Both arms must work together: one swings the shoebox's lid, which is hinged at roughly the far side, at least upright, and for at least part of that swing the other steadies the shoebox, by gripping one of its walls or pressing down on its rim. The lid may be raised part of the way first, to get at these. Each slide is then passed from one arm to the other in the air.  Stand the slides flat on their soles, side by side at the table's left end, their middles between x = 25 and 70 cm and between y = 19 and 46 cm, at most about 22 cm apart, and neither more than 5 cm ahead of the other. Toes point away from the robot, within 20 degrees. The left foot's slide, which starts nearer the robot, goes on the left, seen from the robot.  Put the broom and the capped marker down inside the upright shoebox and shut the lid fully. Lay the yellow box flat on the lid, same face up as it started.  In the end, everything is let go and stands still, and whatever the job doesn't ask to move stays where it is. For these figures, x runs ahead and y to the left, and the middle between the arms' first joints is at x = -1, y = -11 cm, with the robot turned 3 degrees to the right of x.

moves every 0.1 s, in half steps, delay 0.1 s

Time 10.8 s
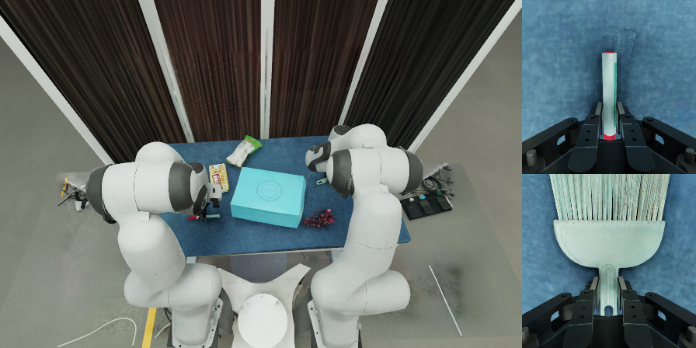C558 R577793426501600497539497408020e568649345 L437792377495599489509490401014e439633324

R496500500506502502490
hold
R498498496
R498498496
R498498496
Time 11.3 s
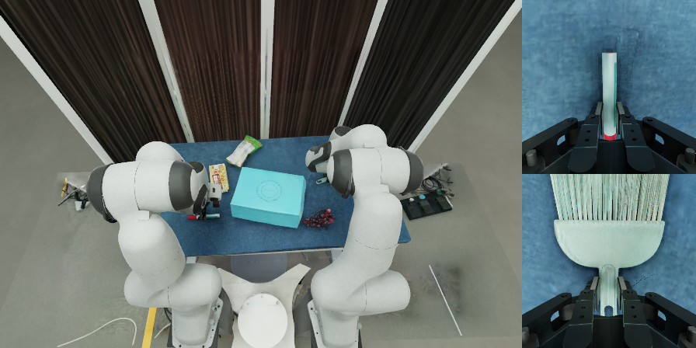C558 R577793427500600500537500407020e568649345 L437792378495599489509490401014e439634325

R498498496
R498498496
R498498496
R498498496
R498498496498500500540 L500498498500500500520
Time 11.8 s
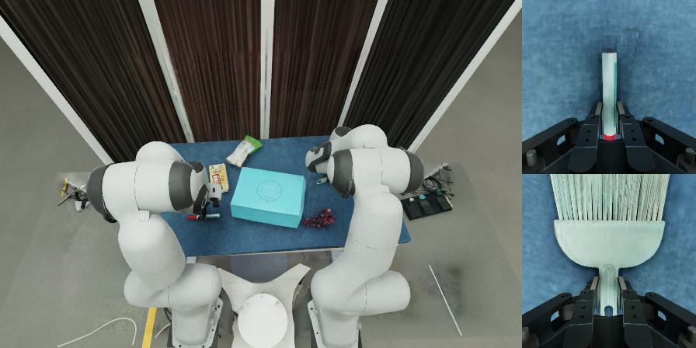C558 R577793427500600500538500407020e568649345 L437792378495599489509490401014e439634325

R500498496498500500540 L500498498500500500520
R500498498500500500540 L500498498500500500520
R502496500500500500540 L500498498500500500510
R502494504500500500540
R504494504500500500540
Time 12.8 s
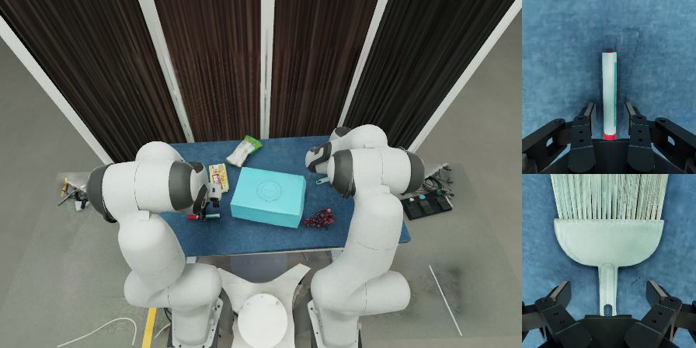C558 R577793426500600500538500407085e568649344 L437792378495599489509490401034e439633325

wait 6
R500494500 L500492500
R500486500 L500484500
R500456500 L510460499494500494500
R500428498 L518438497489500487500
R493396486493504512500 L550430495476504465500
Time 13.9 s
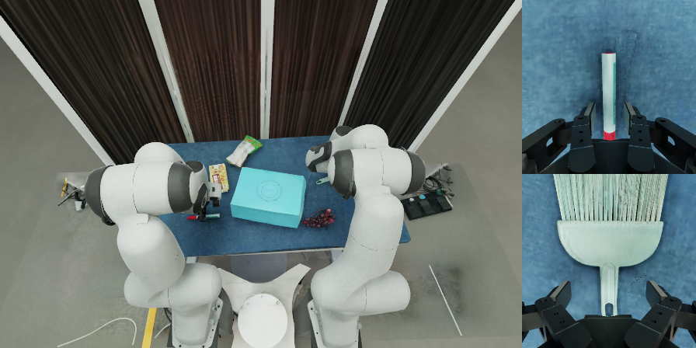C558 R577790427500600501538501407085e568647343 L437790377496599489509489401034e439632322

R485372473489508523500 L576428498469510444500
R465360444479520553500 L588450503480516425500
R471398450484516545500 L571472512492514433500
R461398438481522561500 L567494512504514424500
R470440454486516541500 L551504511505510440500
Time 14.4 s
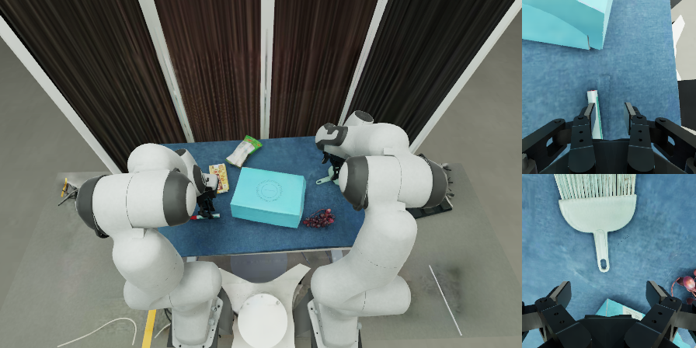C558 R573769421478597493529500404085e571638331 L448780375527593477496477403034e439630316

R453434437489520563500 L553512513516512431500
R440424423494526582500 L553518517526512421500
R433418410513528595500 L547518521526510431500
R441418405531530596500 L533518522521506447500
R456438418534526574500 L523514525512502467500
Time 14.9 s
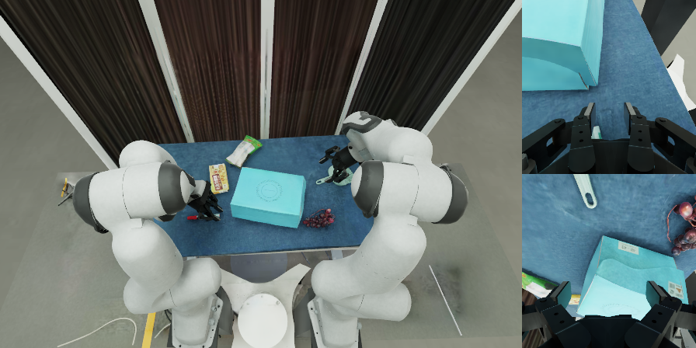C558 R561753409428569501510512401085e575634321 L456781373563576485482495402034e435632321

R466456428531520552500 L521510527507500480500
R477476453519512527500 L519506527503500488500
R484488471509504513500 L517504523501500490500
R491494483 L515504521500498492500
R495498490 L513504521500498492500
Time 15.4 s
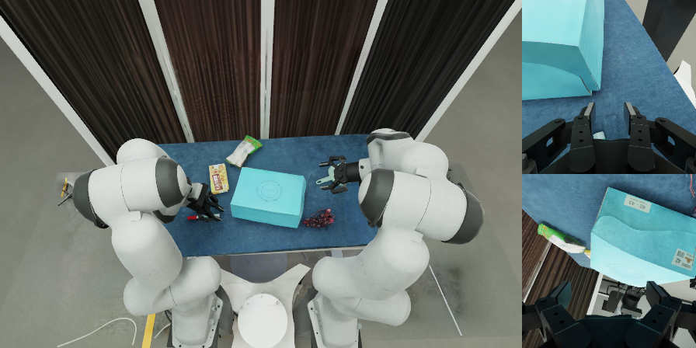C558 R557747401415551517498527404085e576631313 L457781375567573486481500402034e433634324

R497500490 L509506517498498494500
R497502490 L507506510
R498502492 L504506506
R500502494
hold
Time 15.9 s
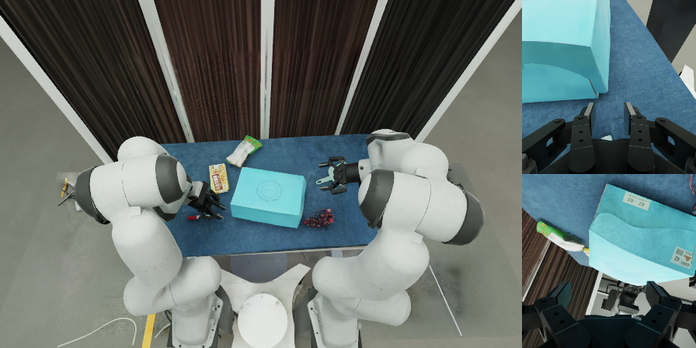C558 R557747400415550516498527404085e576631313 L459782377570570486481499402034e432635327

hold
L500496498
L500496498
L500496498
L500496498
L500496498
L500496498
L500496498
L498496498
L498496498
L498498496
L498498496
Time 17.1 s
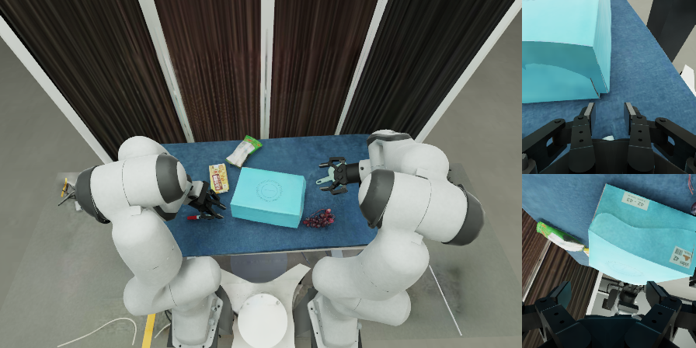C558 R557747400415550516497527404085e576631313 L459782377570571487481500402034e432635327

L500500494
L500500494
L500500496
hold
hold
hold
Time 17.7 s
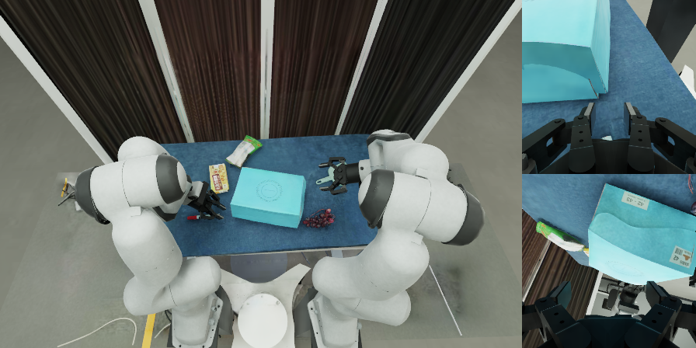C558 R557747400415550516497527404085e576631313 L459782377570571486481500402034e432635327

hold
L500500500500500500466
L500500500500500500466
L500500500500500500470
L500500500500500500480
L500500500500500500490
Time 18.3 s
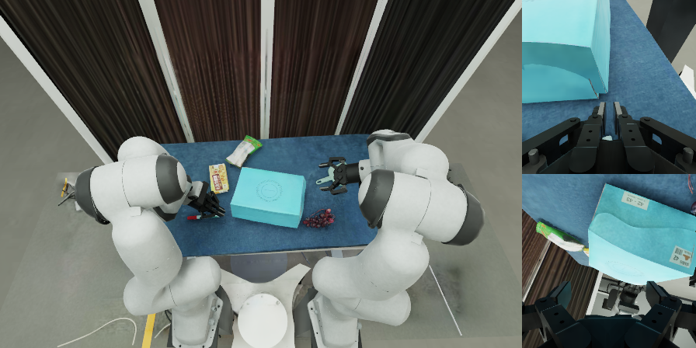C558 R557747400415550516497527404085e576631313 L459782377570571486481500402006e432635327

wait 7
L504506498
L508510498
L520526499
L530540498
L540552498
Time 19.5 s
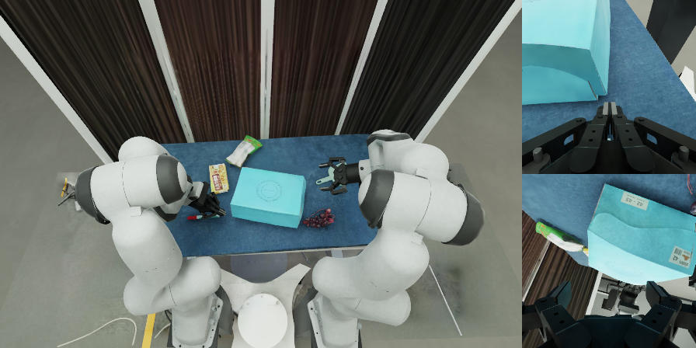C558 R557747400415550516497526404085e576631313 L461782376570570487482499402001e433636328

L542564498
L536560502
L530552504
L520540509
L511530515
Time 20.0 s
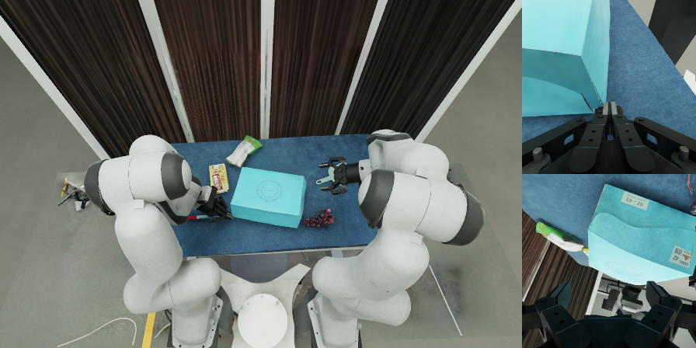C558 R557747400415550516497527404085e576631313 L467788374570570486482498402001e434638332

L509522517
L507516516
L507504514
L505494510504502500499
L506474506502502492499
L506456502501502486499
L506428498499502474499
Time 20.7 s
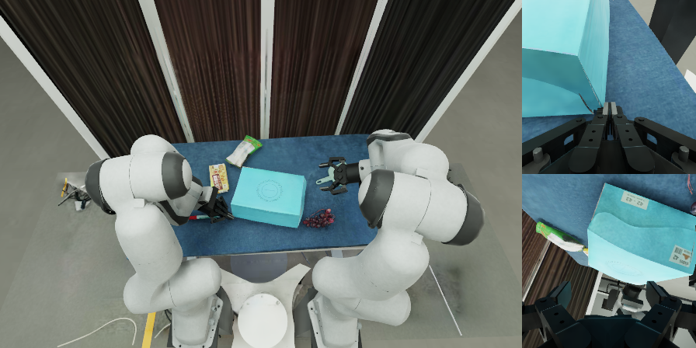C558 R557747400415550516497527404085e576631313 L468787375572568486482498402001e433637331

L502410494496502466499
L498390496494502458499
L498378502493502452499
L499372516493502452499
L498370528493502452499
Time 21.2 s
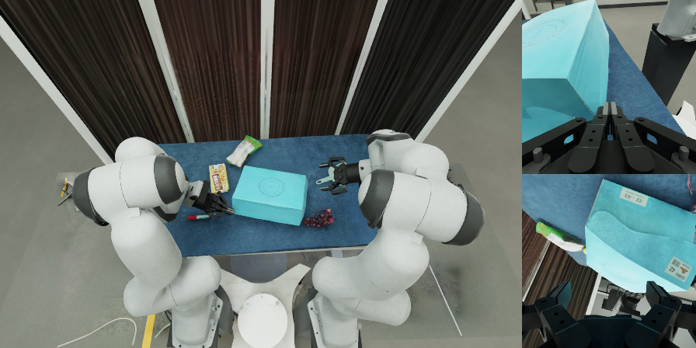C558 R557747400415550516497527404085e576631313 L471767373588545484482500402001e431634325

L500374542492502462499
L499380552492504470499
L501392562495504482499
L502400568496502492499
L497420564
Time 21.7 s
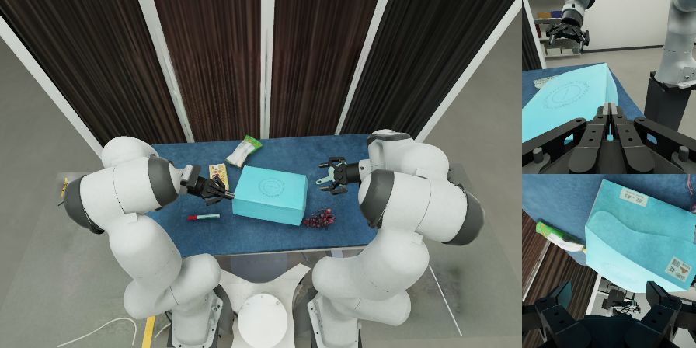C558 R557747400415550516497527404085e576631313 L472744381595526482481501402001e430633321

L493434558
L474456545
L454472534
L445486525
L439494517
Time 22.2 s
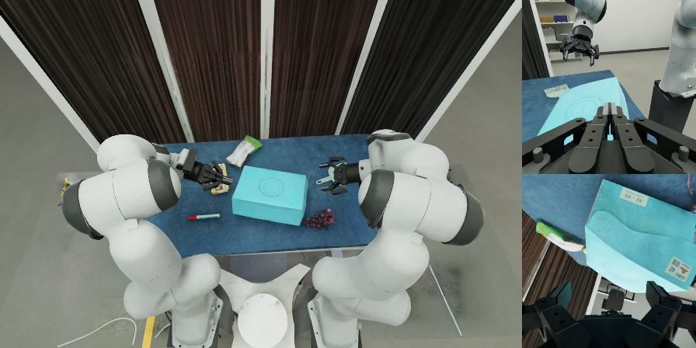C558 R557747400415550516497527404085e576631313 L469734388595526483482502402001e431632319

L453500512
L469506510
L481510509496504500499
L488512507496504500499
L488512507496504500499
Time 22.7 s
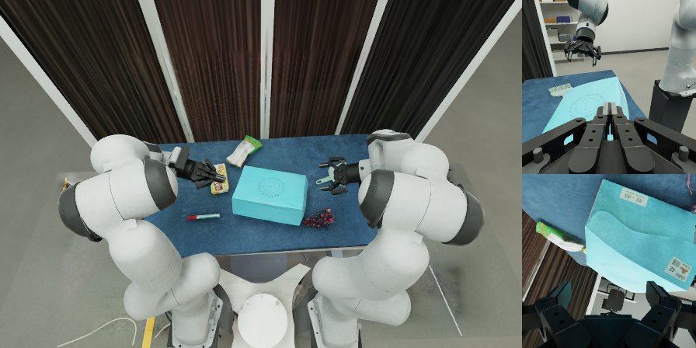C558 R557747400415550516497527404085e576631313 L464732389595526484483502401001e429632318

L487512509496504500499
L489512509
L492508508
L496504506
hold
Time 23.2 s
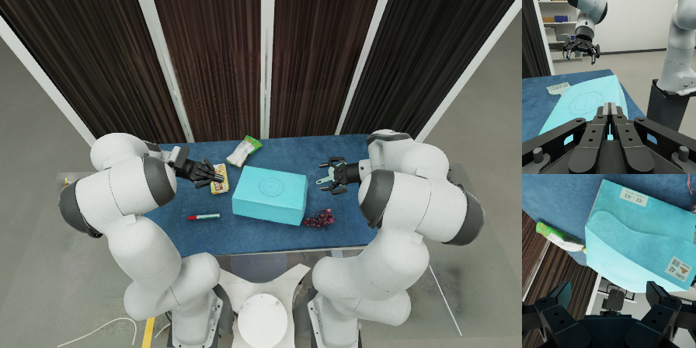C558 R557747400415550516497527404085e576631313 L463734390595525482481500402001e428633321

hold
L504498498
L502498496
L502498496
hold
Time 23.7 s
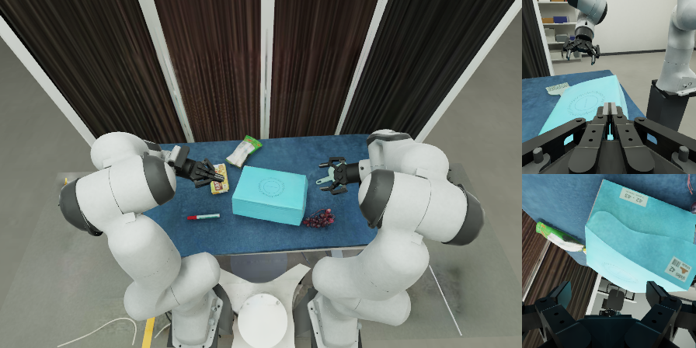C558 R557747400415550516497527404085e576631313 L463734390595525481481500402001e428634322

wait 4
L498514492500500504499
L495530490
L489570479501500510499
L483608475503498516499
L484644469507498520499
L484664463509500521499
L492670458509500523499
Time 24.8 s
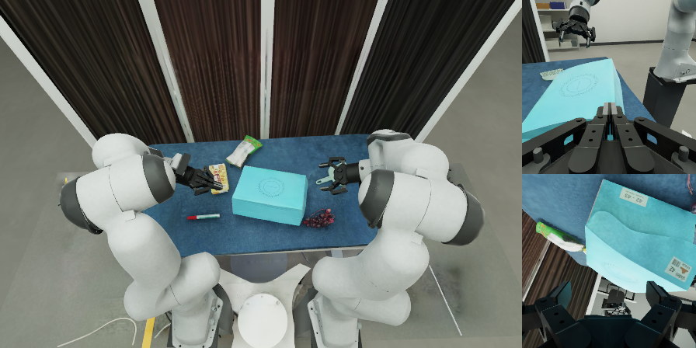C558 R557747400415550516497527404085e576631313 L460746386593533481481498402001e427635324

L500670454509502523499
L506654460507504520499
L508638466507504518499
L507604482507502512499
L504578494506502508499
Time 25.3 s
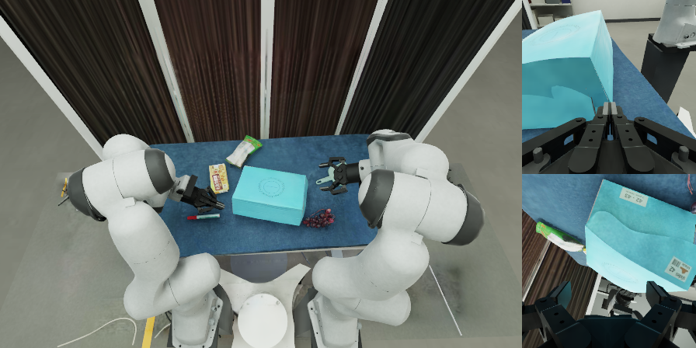C558 R557747400415550516497527404085e576631313 L460773377587545481480497402001e424640333

L504550504506500504499
L502534508506498502499
L501526512506498502499
L501522512506498502499
L501522512506498502499
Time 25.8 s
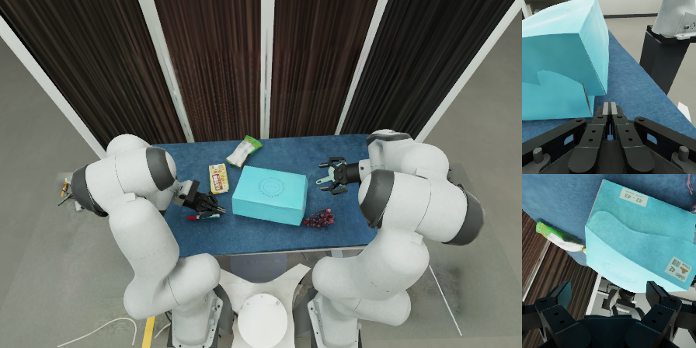C558 R557747400415550516497527404085e576631313 L460777376587545481480497402001e423642336

L501522512506498502499
L503520510
L504516506
L502510504
L498504504
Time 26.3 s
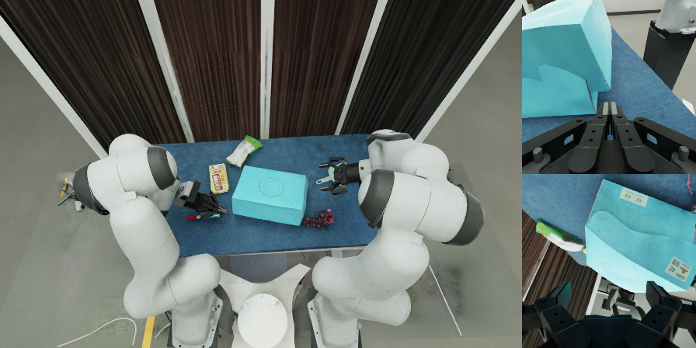C558 R557747400415550516497527404085e576631313 L461780377587546482480499402001e423643337

L496500502
L496498502
L498496500
L500496498
L500496498
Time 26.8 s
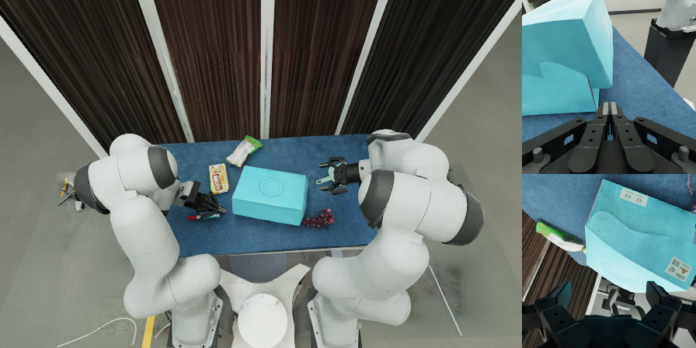C558 R557747400415550516497527404085e576631313 L460780378587547483481500402001e423643338

L502496498
L502496498
L500496498
L500496498
L504498496
L510500497
L524508493
L538516492
L549522487
L555530485
L549532483
L543530484
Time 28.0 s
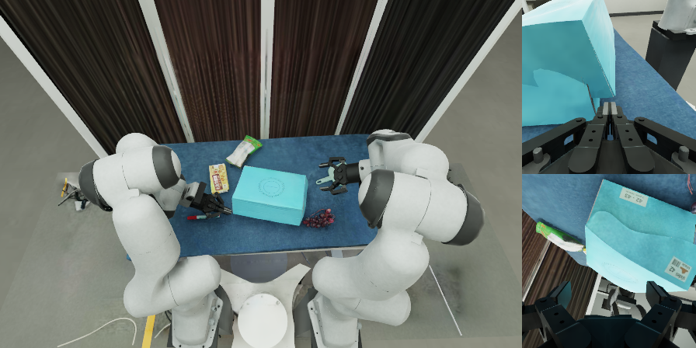C558 R557747400415550516497527404085e576631313 L468782377587546482480499402001e425644340

L529522488
L521514489
L511500491502500500499
L507488488500500498499
L505470488500498492499
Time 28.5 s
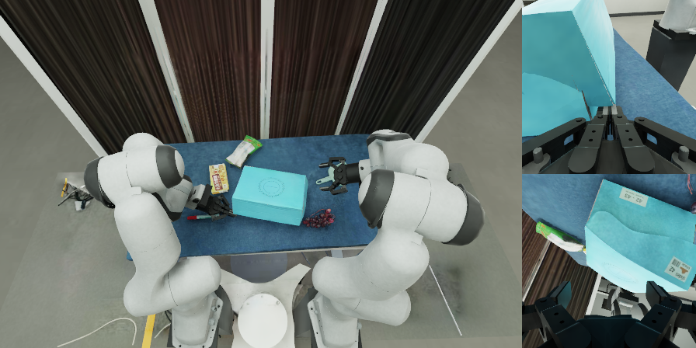C558 R557747400415550516497526404085e576631313 L472784376587545482480499402001e426645341

L505452486499498488499
L505422486497498482499
L503400488497498478499
L500378494495500476499
L500364498493500476499
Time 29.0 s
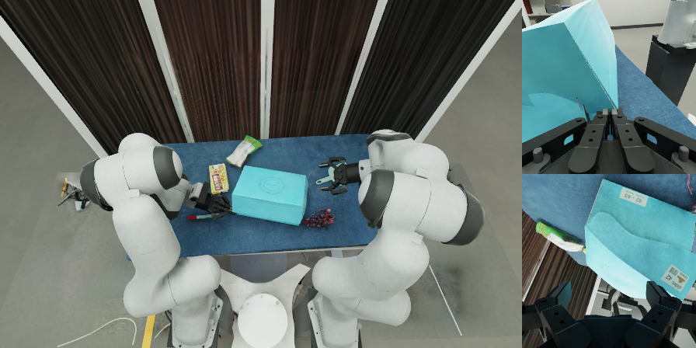C558 R557747400415550516497526404085e576631313 L473774377592535482480502402001e426642337

L502358508493500482499
L503358516493502488499
L504364528492502494499
L506370538494502498499
L508388542
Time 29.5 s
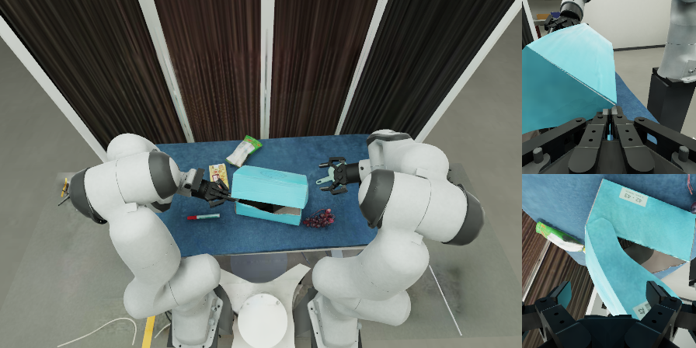C558 R557747400415550516497526404085e576631313 L474752381595526482481502402001e428636328

L510402545
L500424538494500502499
L488440531494500500499
L465456522494500500499
L443466515494500500499
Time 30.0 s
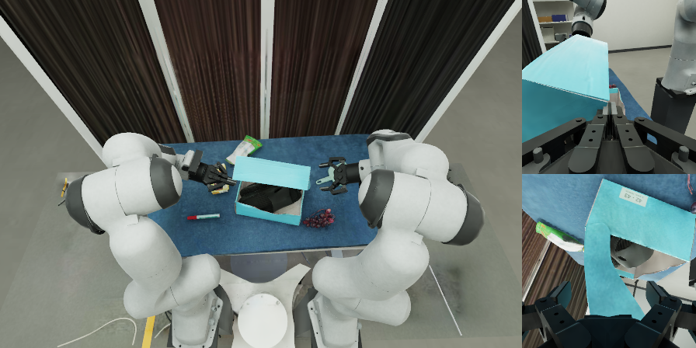C558 R557747400415550516497526404085e576631313 L474737390595526482481503402001e431633321

L436476507492500500499
L438482503492502500499
L458488498492502500499
L476494497492504500499
L490498493492504500499
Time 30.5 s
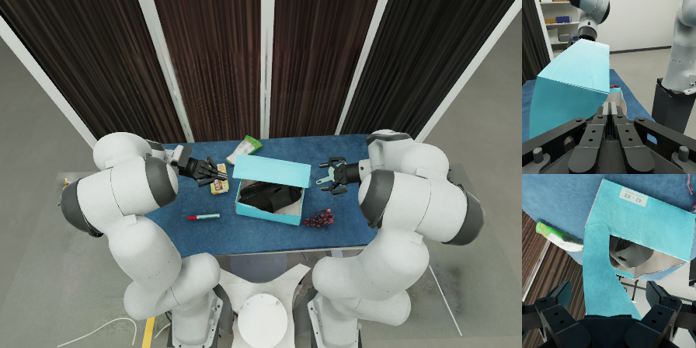C558 R557747400415550516497526404085e576631313 L465733392595526484482503402001e429633321

L494500494492504500499
L494500494492504500499
L494500494492504500499
L494500496494504500499
L494500498
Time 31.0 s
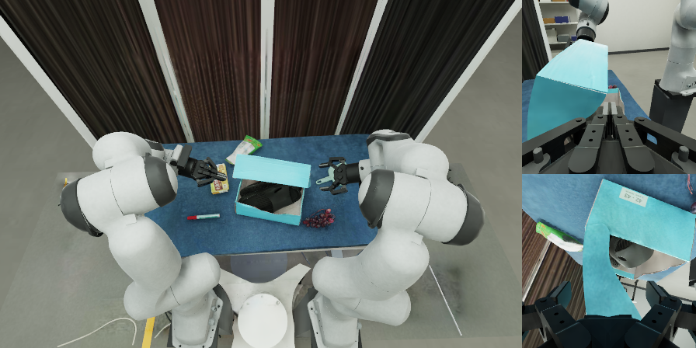C558 R557747400415550516497526404085e576631313 L465733391595526482481501402001e429633321

hold
hold
hold
hold
hold
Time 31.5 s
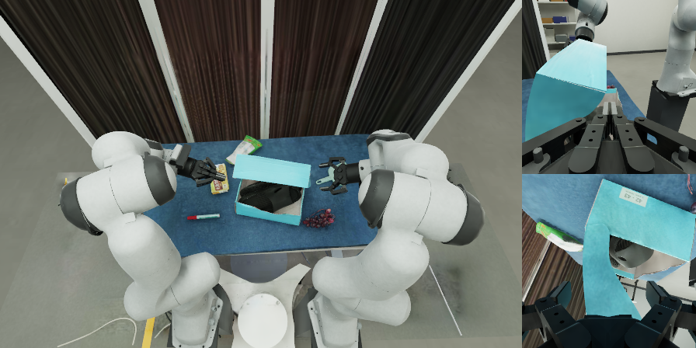C558 R557747400415550516497526404085e576631313 L464733391595525481480500402001e428633322

hold
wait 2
L500514492502500506539
L503526486501500510539
R494506504 L506562468505500522536
R488512507 L509596452508498532526
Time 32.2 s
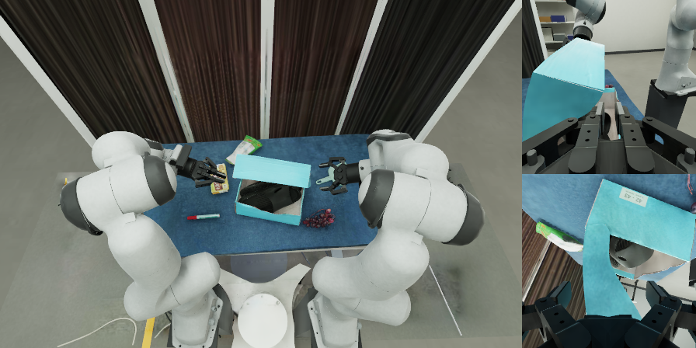C558 R557748400415550516497526404085e576631314 L464735390594528480479499402023e428633322

R469528514502502500500 L519622437510498541517
R453538521 L528630425514500545507
R436546527 L548622434514500543500
R429548524506502502500 L565610449514500537500
R433544520506502502500 L582590470512500529500
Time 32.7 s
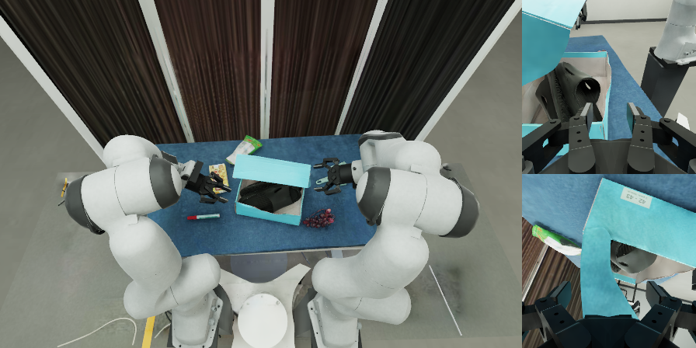C558 R551753402416551516498526403085e576632317 L468756382586546480479496402040e431633322

R443536519506502502500 L591578485513498521500
R461524514506502502500 L581566488511498515500
R477514513506502502500 L567560490509498511500
R491506512506502502500 L543550488508498506500
R497500510506504502500 L525542491506496504500
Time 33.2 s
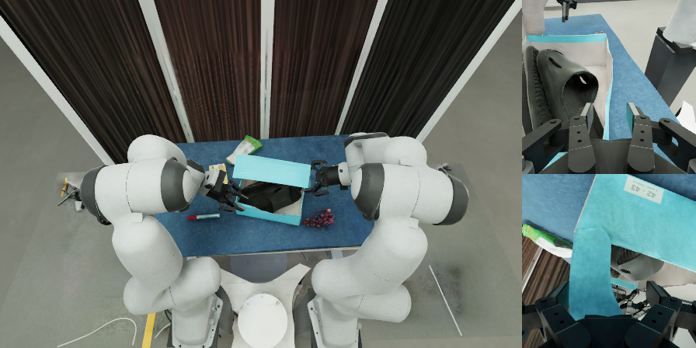C558 R542759404415551515499526403085e575634322 L485768379581555480478498402040e437633324

R499498510506504502500 L508530494506496504500
R498498508506504502500 L500524496506496504500
R498498508506504502500 L498518498508496504500
R498500504 L498516498508496504500
L498514498508496504500
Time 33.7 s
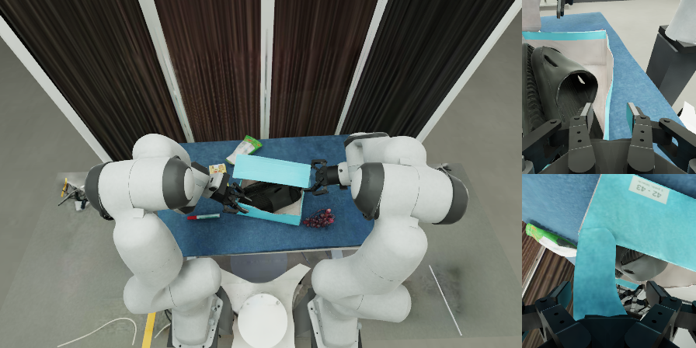C558 R542758405415550517497527404085e575634322 L486770379581555481479497402040e437634326

L498514496506498504500
L498512494504498504500
R500500496 L498508494
R500500496 L498504496
hold
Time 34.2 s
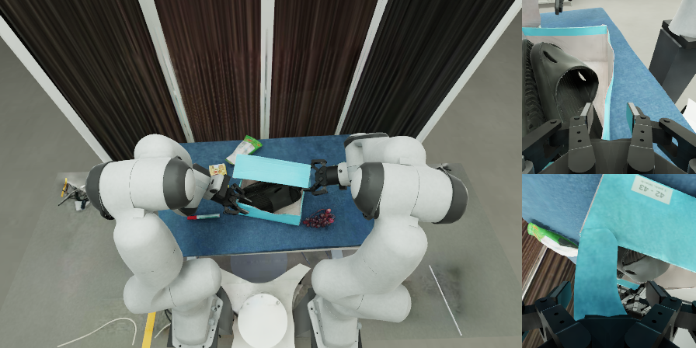C558 R541759405415550518496528404085e575634322 L486772379581557483480499402040e437634326

L498496500
L498496502
L498496502
L500496502
L500496500
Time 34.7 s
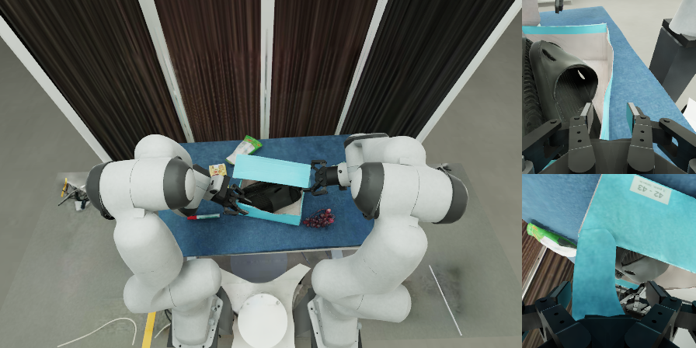C558 R541759405415550518496528404085e575634322 L486772379580557483480500402040e437634326

L500496500
L500496500
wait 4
L500498498500500500460
L500498498500500500460
L500498498500500500464
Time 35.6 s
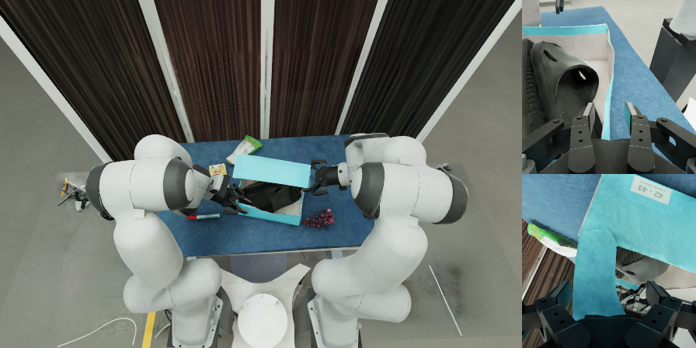C558 R541759405415550518496528404085e575634322 L486772379580557484480500402031e438634326

L500498498500500500474
L502500498500500500484
L502500500500500500494
hold
hold
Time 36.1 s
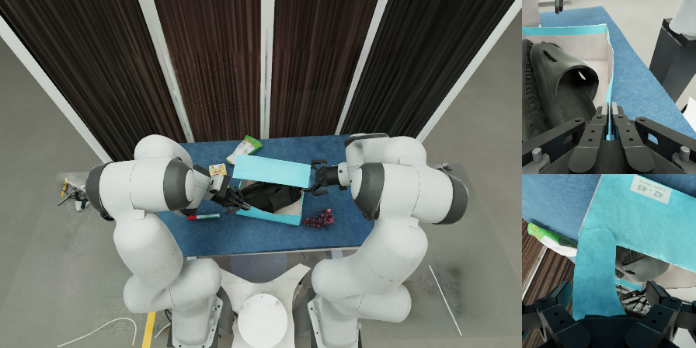C558 R541759405415550518496528404085e575634322 L486771378580557483480500402003e438634326

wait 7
R502498504494502500500
R502494508488506501500
R505488522472518506500
R506482536457528512500
R509478555443538519500
R508476569433546522500
R508484579428550528500
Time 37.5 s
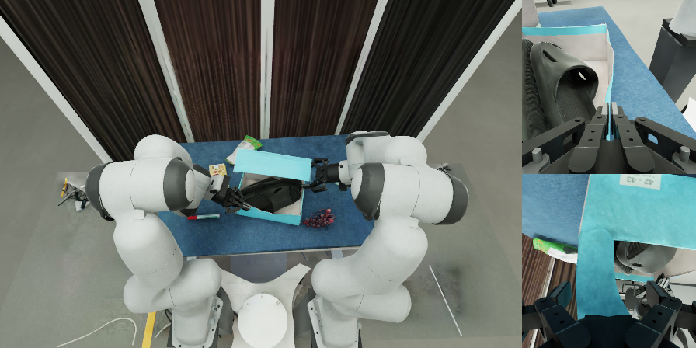C558 R542756410415549521478503402085e575634323 L486771378580557484480500402003e438634326

R506494582424552532500
R506508580424550536500
R504518578422548538500
R504526574422548538500
R502530572422546540500
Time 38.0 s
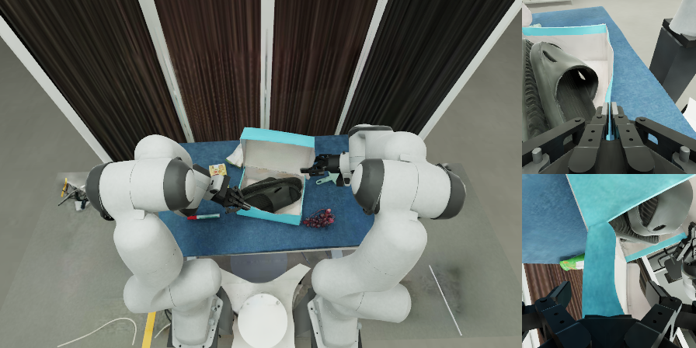C558 R544754421415545527453460421085e576636327 L486771378580557484480500402003e438634326

R502534568422546540500
R501536564422546542500
R501540558422544542500
R499542554424542544500
R497546550426540544500
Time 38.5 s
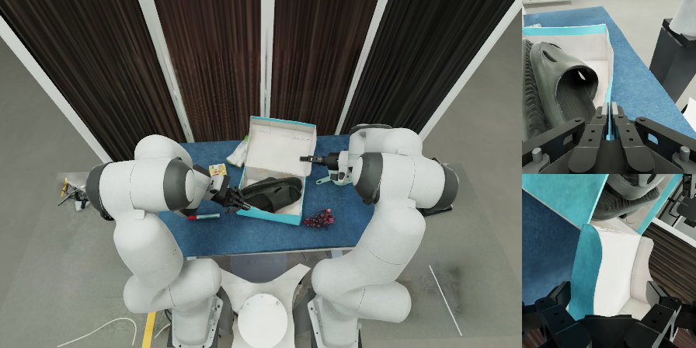C558 R545759431415540534450418472085e580643335 L486771378580557484480500402003e438634326

R497548548426538544500
R496548542430534540500
R496546538436530537500
R498540532446524531500
R499534526455518526500
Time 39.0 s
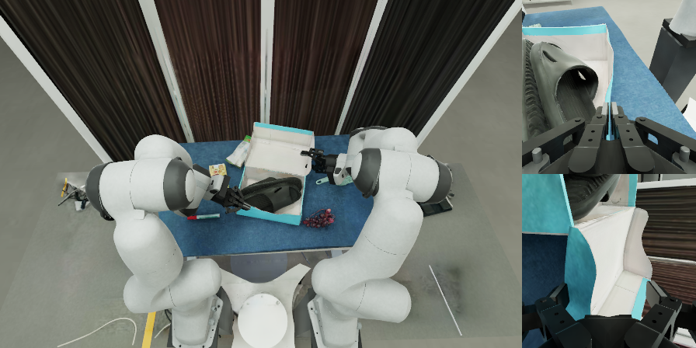C558 R545767435415536539469407518085e582648341 L486771378580557484480500402003e438634326

R515520515467512520500
R532508506477508515500
R554492493485504511500
R571480482492500508500
R565478477494496506500
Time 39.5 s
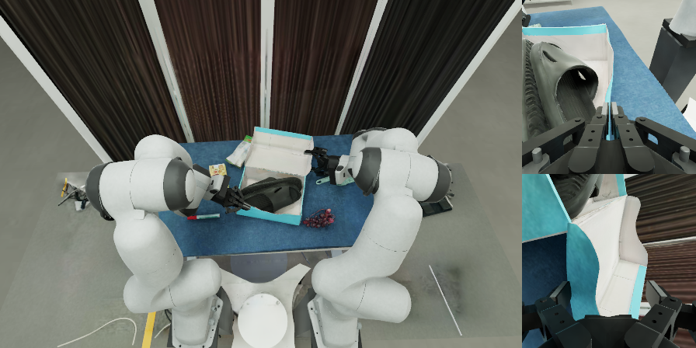C558 R551768436415535540478408533085e584650343 L486771378580557484480500402003e438634326

R551478477496496504500
R527484481496494504500
R507490484496494502500
R495494486494492502500
R493496486494494502500
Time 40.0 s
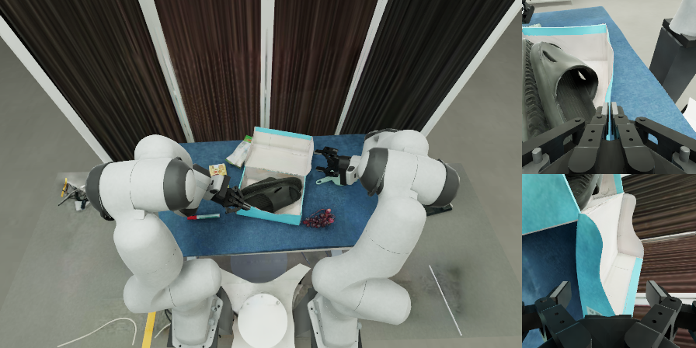C558 R559766434415534541479408533085e586649341 L486771378580557484480500402003e438634326

R493498488494494502500
R493498488494494502500
R495498490496494502500
R498498494
hold
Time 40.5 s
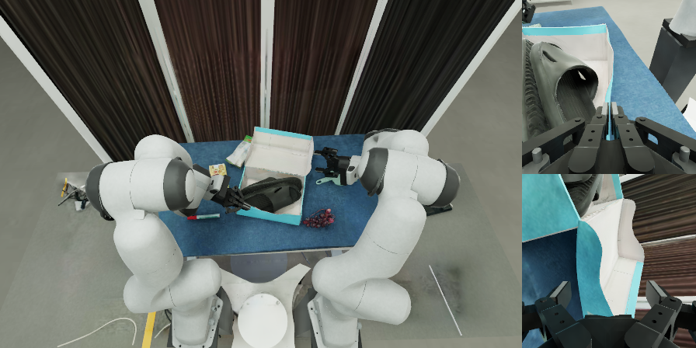C558 R558765433414534538479408534085e586649341 L486771378580557484480500402003e438634326

hold
hold
hold
hold
R500490502504492496483 L498500500500500500531
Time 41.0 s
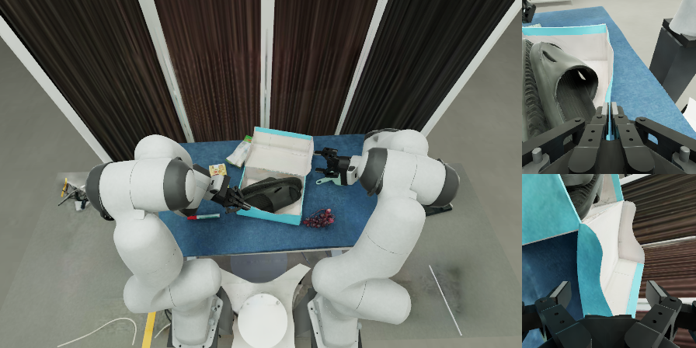C558 R558765432414534538478409534085e586648340 L486771378580557484480500402003e438634326

R500478502508482494483 L498500500500500500531
R500450500519458485486 L496492500500500500528
R500428502529438478495 L492488500498500500519
R492422494540418470500 L482458499498500500510
R481426485546406466500 L470430500
